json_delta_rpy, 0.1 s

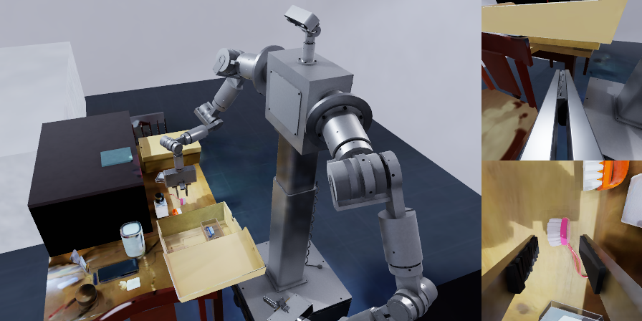R 437 -420 66, 1 -1 -100, 100 -3 1, 42. L 283 339 68, 36 -90 -24, -93 -37 0, 0. Base. Camera 697 1115 1333, -30 -77 -56, -93 37 0

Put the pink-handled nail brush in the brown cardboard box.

{"right": {"position": {"x": 0.1, "y": -0.3, "z": -7.4}, "rotation": {"roll": 0.2, "pitch": 0.1, "yaw": -0.2}}}
